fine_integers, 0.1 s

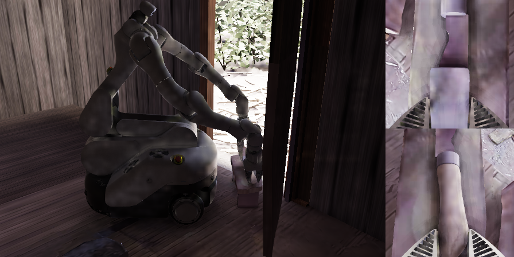R 527 -78 34, 11 42 -90, 99 -4 10, 36. L 531 175 42, 12 -10 -99, -99 1 -12, 51. Base. Camera 198 -1720 914, 1 94 -34, 100 -1 0
52726,-7795,3417,-20424,-20034,-5581,3634,53057,17519,4225,-21883,22214,-2487,5069,0,0,0

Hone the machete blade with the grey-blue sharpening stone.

52726,-7795,3417,-20425,-20034,-5582,2669,53032,16635,4292,-21888,22307,-2570,4675,-25,16,-5
